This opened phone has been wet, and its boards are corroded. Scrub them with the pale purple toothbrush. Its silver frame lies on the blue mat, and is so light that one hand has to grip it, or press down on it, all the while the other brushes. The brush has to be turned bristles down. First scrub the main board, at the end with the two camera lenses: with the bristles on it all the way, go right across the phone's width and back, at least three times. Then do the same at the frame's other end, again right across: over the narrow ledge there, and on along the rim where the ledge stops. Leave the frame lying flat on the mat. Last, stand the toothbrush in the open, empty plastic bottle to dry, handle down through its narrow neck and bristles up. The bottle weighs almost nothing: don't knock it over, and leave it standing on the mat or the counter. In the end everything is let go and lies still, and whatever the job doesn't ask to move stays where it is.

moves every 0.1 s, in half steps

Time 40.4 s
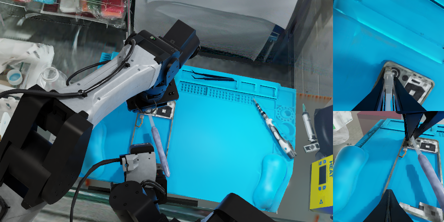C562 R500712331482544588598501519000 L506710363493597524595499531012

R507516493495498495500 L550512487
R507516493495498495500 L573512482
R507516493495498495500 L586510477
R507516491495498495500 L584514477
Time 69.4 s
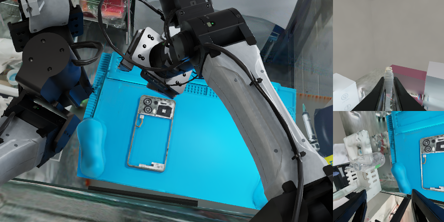C562 R499667353453584527581553475059 L458629369460483590591501541012

R496466501507500505500 L493488495
L497488496
R500508500 L499488496
R500508500 L499488496
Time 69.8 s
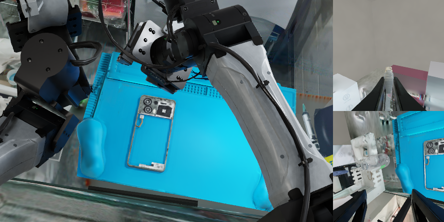C562 R498662353452582531580556477059 L457628369459483590591502542012

R500508500 L499488496
R500508500 L499492496
R500508500 L502496498
R500508500
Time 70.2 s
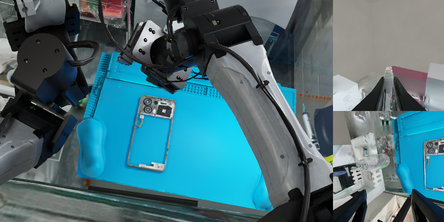C562 R498662353452582531580556477059 L457627368460482590591501541012

R500508500
R500508500
R500508500
R500508500
R500508500
R500508500
R500506500
R500506500
R500504500
R500504500
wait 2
L500510500500500498490
L498520500503500496490
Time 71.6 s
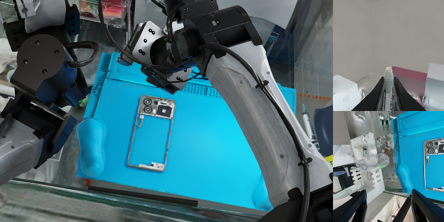C562 R499663353452582531580556477059 L457627368460481590591500541012

L498530500503500494490
L498536502
L499540506497500496490
L501540508497500496490
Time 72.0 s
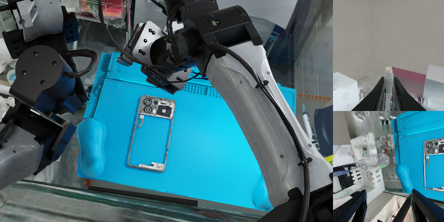C562 R499663353452582531580556477059 L456630367460480589591498541012

L501534508
L499534506499498496490
L499534506
L499536508497498496490
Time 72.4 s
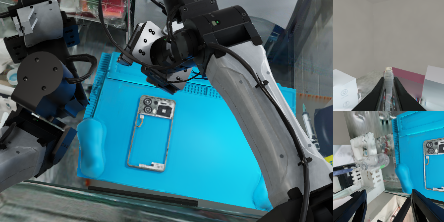C562 R498663353452582530580556477059 L456633367459480589591495540012

L499532508
L499524506
L497520506
L497520506
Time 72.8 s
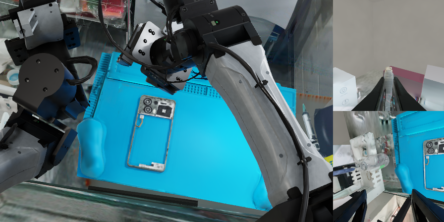C562 R498663353452582530580555477059 L456634367460480589591494540012

L499518506
L499518506
L497514504
L498508502
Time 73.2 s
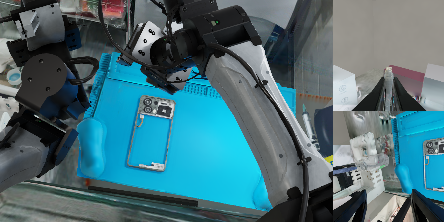C562 R498663353452582530580555477059 L457636368459481589591494541012

L498504502
hold
hold
hold
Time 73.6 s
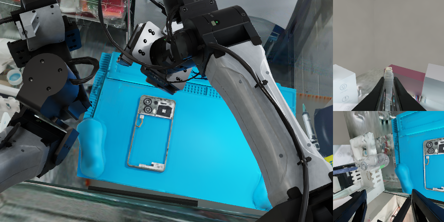C562 R498663353452582530580555477059 L456636368458482589591494541012

hold
L500504500
L500510500
L500526502
L502540502
L501558504496500499490
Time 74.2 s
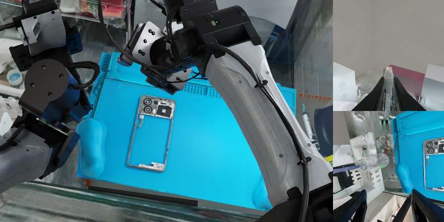C562 R498663353452582530580555477059 L456640368458481589591493541012

L500570502494500499490
L500576502492500499490
L500580500492500499490
L500576498492500497490
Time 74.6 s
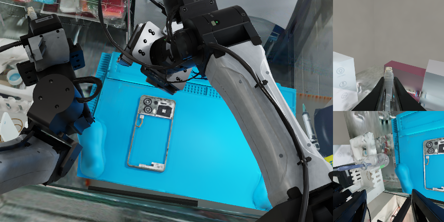C562 R498663353452582530580555477059 L456653368458485589591494542012

L502568498494500497490
L503554496
L504544497496500497490
L504538497
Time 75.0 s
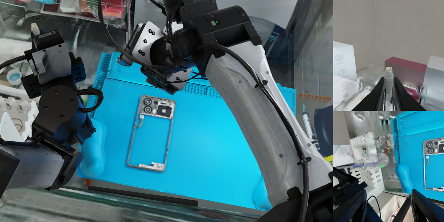C562 R498663353452582530580555477059 L456662368457487589590494542012

L505528495
L507524495
L507522495496502499490
L506522497
